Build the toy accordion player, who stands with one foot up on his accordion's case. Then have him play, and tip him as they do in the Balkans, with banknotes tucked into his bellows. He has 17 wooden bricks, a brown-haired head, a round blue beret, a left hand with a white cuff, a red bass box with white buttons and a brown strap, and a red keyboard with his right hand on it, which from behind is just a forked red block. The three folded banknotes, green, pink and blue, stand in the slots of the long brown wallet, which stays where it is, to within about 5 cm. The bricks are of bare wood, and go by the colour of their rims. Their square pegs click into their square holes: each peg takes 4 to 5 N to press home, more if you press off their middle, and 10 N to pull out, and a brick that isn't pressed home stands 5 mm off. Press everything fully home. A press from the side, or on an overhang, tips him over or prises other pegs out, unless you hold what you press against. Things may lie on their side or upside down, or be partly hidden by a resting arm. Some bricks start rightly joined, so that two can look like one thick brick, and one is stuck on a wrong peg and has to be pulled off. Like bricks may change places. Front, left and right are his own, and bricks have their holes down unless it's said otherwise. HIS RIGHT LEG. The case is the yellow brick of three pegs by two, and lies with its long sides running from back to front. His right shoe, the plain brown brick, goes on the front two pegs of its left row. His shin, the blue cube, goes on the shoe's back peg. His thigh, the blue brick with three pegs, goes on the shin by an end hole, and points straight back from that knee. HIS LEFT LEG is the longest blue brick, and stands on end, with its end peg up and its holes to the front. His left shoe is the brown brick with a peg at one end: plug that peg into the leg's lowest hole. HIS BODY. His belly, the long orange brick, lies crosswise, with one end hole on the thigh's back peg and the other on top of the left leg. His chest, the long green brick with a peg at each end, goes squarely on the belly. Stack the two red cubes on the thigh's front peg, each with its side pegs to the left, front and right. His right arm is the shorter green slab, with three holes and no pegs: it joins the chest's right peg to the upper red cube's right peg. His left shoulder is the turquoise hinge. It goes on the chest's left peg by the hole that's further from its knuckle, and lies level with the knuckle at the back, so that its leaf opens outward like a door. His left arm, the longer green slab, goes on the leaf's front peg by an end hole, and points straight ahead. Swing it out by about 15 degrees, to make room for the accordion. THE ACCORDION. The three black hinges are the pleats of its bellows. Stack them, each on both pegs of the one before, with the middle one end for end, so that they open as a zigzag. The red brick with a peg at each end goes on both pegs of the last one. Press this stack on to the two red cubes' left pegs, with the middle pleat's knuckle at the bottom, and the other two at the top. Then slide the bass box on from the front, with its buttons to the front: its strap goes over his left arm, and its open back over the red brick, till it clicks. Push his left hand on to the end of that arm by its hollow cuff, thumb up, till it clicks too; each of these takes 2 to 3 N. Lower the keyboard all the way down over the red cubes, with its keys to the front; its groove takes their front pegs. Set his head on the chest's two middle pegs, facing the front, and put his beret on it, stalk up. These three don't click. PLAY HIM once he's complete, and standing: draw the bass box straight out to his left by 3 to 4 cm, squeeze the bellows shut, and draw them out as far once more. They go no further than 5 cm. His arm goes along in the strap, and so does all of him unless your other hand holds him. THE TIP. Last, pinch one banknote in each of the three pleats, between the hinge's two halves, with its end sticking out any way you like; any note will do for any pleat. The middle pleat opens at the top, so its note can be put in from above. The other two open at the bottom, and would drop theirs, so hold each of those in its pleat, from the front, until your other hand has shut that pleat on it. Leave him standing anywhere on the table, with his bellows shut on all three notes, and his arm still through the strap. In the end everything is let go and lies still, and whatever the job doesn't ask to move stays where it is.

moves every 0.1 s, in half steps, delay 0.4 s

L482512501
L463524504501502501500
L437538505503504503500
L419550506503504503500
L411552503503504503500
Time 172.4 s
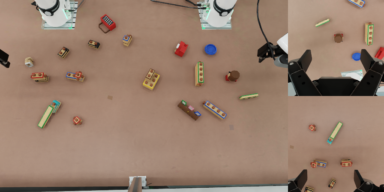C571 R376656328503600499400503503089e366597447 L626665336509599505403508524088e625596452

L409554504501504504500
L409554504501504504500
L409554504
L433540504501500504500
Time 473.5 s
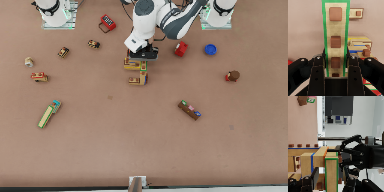C571 R506719396495499400500400501051e432631459 L505724374500600499400500504032e594608438

L500504500
L500504500
L500504500
L501504499
L500504500
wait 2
L500504500
L501504499
L501504499
L500504500
hold
L501504499
hold
L501504499
L501504499
R501502489 L501504499
R500502476
R500502476
R501502472
R504502472
R507504472
R507504472
R508506474
R508506476
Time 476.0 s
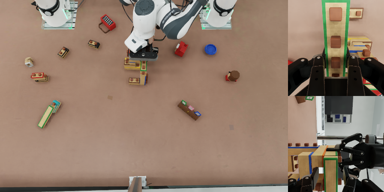C571 R505719393493499400500400501051e431631458 L505724374500600499400500504032e594608438

R510506478
R510506478
R511506482
R509506486
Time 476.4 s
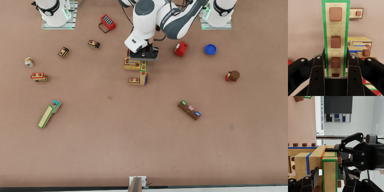C571 R505719390493498400500400502051e431631457 L505724374500600499400500504032e594608438

R510504491
R510504493
R510504493
R510504493
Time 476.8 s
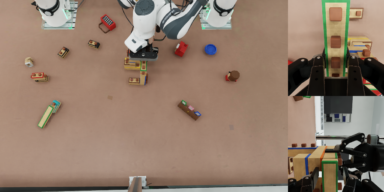C571 R504719388493498400500400502051e431631457 L505724374500600499400500504032e594608438

R510504493
R507504493
R505502493
R502500496
hold
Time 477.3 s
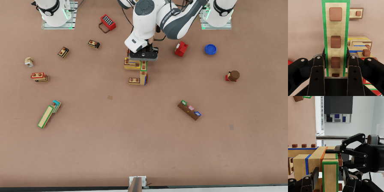C571 R505719388494499400500400501051e431631457 L505724374500600499400500504032e594608438

hold
hold
R500498500501500501460
R499498501501500501460
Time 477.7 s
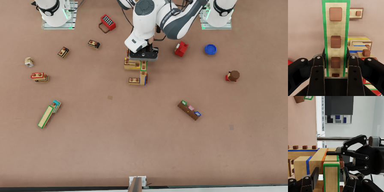C571 R506720388495499400500400501051e431631456 L505724374500600499400500504032e594608438

R499498501501500501460
R499500501501500501469
R499500501501500501470
R499500501501500501470
hold
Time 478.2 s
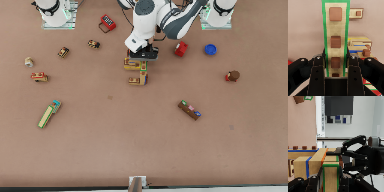C571 R506719387495499400499400501031e431631456 L505724374500600499400500504032e594608438

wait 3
R497500494 L500504508503500500490
R498500486499502501490 L501506516504500499490
R497498481 L499508523
R494498476499504501490 L500508530506502497490
R493498471 L500510535509502498490
R492496467 L499510544509502498490
R492496467 L499510544509502498490
R490496466497506500490 L499512550510502496490
R489496461497506500490 L499512555510502496490
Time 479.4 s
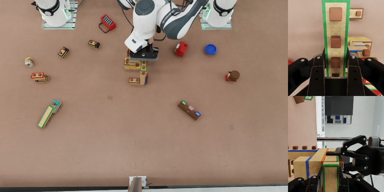C571 R506719387495499400500400501031e431631456 L505724374500600499400500504032e594608438

R489496461497506500490 L500514557512502495490
R487496455497506500490 L498514564512502495490
R485494451497508500490 L498516569514502495490
R485494451497508500490 L499516571514502495490
R485494451497508500490 L499516571514502495490
R485494451497508500490 L499516571514502495490
R485494451497508500490 L499516571514502495490
R485494451497508500490 L499516571514502495490
R485494451497508500490 L499516571514502495490
R485494451497508500490 L499516571514502495490
R485494451497508500490 L499516571514502495490
R485494451497508500490 L499516571514502495490
R485494451497508500490 L499516571514502495490
R485494451497508500490 L499516571514502495490
R489496461497506500490 L500514557512502495490
R492496470 L501512545510502496490
R493496471 L499510544509502498490
R494498478497504500490 L500510535509502498490
R495498483 L501508528506502497490
R496498487 L502506523
R498498491 L501506518
R499500496499502499490 L501506513504500499490
R500500500 L501504507
R501500504 L501504501503500500490
R501500504
R501500504
R501500504
R501500504
R501500504
R501500504
R501500504
R501500504
R501500504499500499520
R501500504500500500520
R501500504500500500520
R500502503500500500512
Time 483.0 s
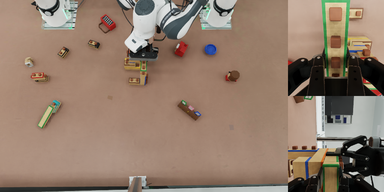C571 R506719387495499400500400501031e431631456 L505724374500600499400500504032e594608438

R494504500
R490506495
R489506494
R489506494
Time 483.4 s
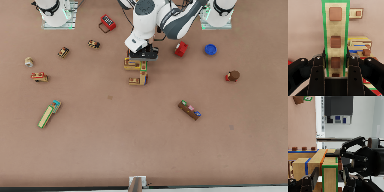C571 R507719388495499400499400501051e431631457 L505724374500600499400500504032e594608439

R489506494
R490504495
R492504497
R495502521
R496500544
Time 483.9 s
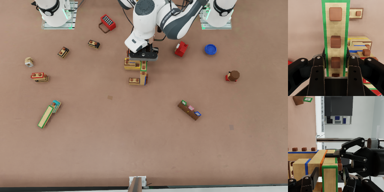C571 R507719387495499400499400501051e431631457 L505724374500600499400500504032e594608439

R487498572501504499500
R477496591503506494500
R474494588505506493500
R451492568508512488500
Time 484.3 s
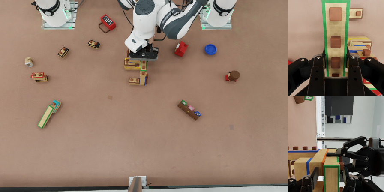C571 R506720388494499400500400501051e432631458 L505724374500600499400500504032e594608439

R428490546512518484500
R415484528515522481500
R404478514518524478515
R395476506520524474515
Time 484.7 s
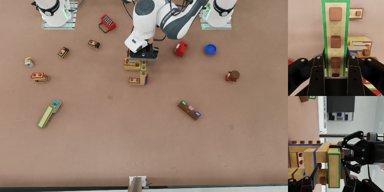C571 R503721401490502401498400498051e432630461 L505724374500600499400500504032e594608439

R405478500518520478514
R403484491521520476500
R399488487523522474500
R411492486520520477500
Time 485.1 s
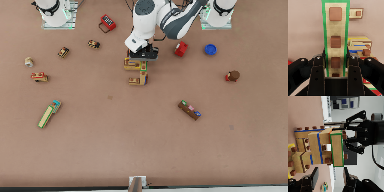C571 R491721405476511404488401492065e429627461 L505724374500600499400500504032e594608439

R409490480518520475500
R405494478520522474500
R416494482518520475500
R413494476520522474500
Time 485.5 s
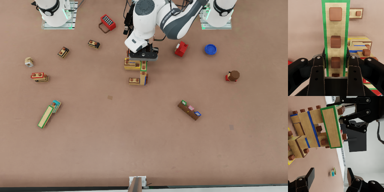C571 R479720403465523409477404484066e422619459 L505724374500600499400500504032e594608439

R409494471521524473500
R421494475517520477500
R415492469518522475500
R410496466518524473500
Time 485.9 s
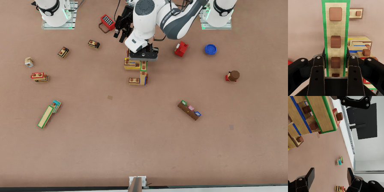C571 R468721399456535417465409480066e414613456 L505724374500600499400500504032e594608439

R422496471517520477500
R418496466515522475500
R415496463518524475500
R428496471518520478500
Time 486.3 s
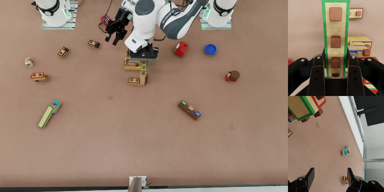C571 R457722394450548428452415476066e405607454 L505724374500600499400500504032e594608439

R422496465520520477500
R420496462521522476500
R429496470517518480500
R425496465518520478500
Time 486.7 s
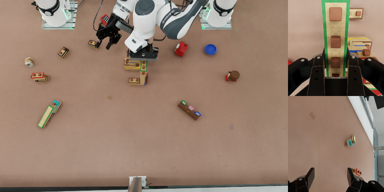C571 R447723388447560440440423477066e397603453 L505724374500600499400500504032e594608439

R424498464520522477500
R433500471519518480500
R430498464520520477500
R427500464521522476500
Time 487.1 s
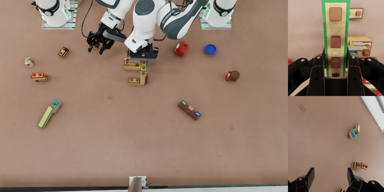C571 R437724381446570453430432480066e390600452 L505724374500600499400500504032e594608439

R436498471517518480500
R432498467518520478500
R431500465518522475500
R442500472515520478500
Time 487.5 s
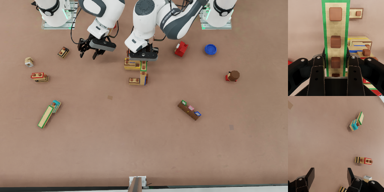C571 R428725375449580468420442483066e385599451 L505724374500600499400500504032e594608439

R437500463517520477500
R437500457518522475500
R449498462517518480500
R446496452515522478500
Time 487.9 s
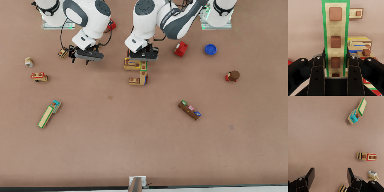C571 R418726368454587482413452490066e381598449 L505724374500600499400500504032e594608439

R446500446518524478500
R457504450517520480500
R452510441517520480500
R449514435519524480500
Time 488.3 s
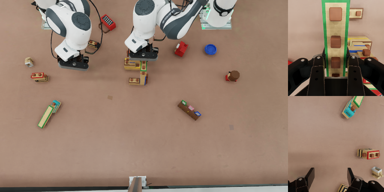C571 R409727363462592496408462497066e378599447 L505724374500600499400500504032e594608439

R458514441518520484500
R452514435521522484500
R452514430522524483500
R459512437519520483500
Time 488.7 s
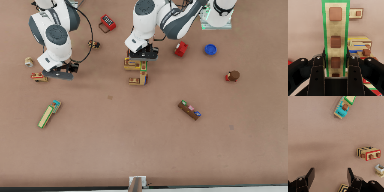C571 R401727355474596508404473507066e376600442 L505724374500600499400500504032e594608439

R457514428521520481500
R456516424522522480500
R462514432521520481500
R461518422521522481500
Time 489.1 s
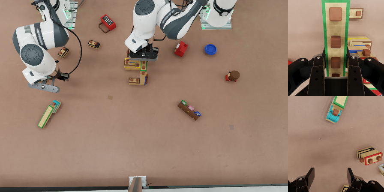C571 R393729347485597520403481518066e376604433 L505724374500600499400500504032e594608439

R463522417521524481500
R467520422519520483500
R466526415521520481500
R468530411521522478500
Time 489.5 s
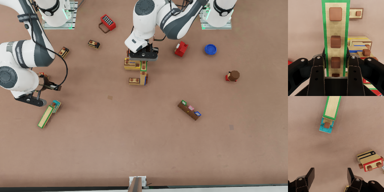C571 R387731338498595530405489529066e376611422 L505724374500600499400500504032e594608439

R473530414519522480500
R476538414519520480500
R483544421518518481500
R489544429515516484500
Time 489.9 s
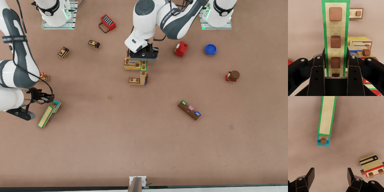C571 R382734328512591539409494541066e373622409 L505724374500600499400500504032e594608439

R494534443512514489500
R502530463507510493500
R508526479506508497500
R512520492504506499500
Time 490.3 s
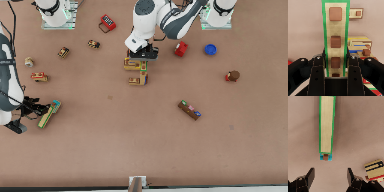C571 R379740318525586545413499549066e368637398 L505724374500600499400500504032e594608439

R511514498504506499500
R507506499503506497500
R503506500
R503508500
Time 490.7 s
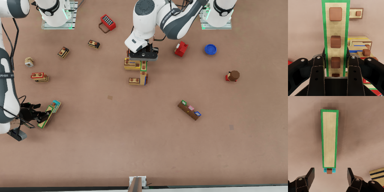C571 R379746314528584547415500552066e365647392 L505724374500600499400500504032e594608439

R504512504
R505516506
R504514504
R504510504
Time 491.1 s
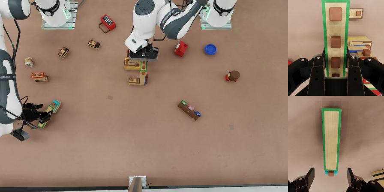C571 R380747314529583547415500552066e365649392 L505724374500600499400500504032e594608439

R503506503
hold
hold
hold
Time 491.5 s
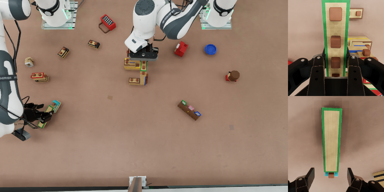C571 R380749315529583548415500552066e365649392 L505724374500600499400500504032e594608439

hold
R500498503
R498494504
R497492503
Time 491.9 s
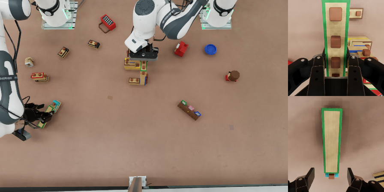C571 R381750315530583547415500553066e365649392 L505724374500600499400500504032e594608439

R500492503
R500492503
R501492501
R500492503
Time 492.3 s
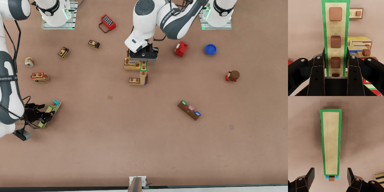C571 R380750315530583547416500554066e365649392 L505724374500600499400500504032e594608439

R500490503
R500492503
R500492503
R500492503
R500492503
R500492503
R500492503
R499494501
R499496501
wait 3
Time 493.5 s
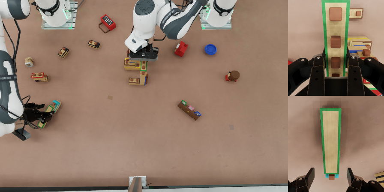C571 R381749315531583547416500554066e365648392 L505724374500600499400500504032e594608439

hold
R505518509 L501490501
R512534519500500503500 L501476501500500500490
R516544526 L500476492500516500490
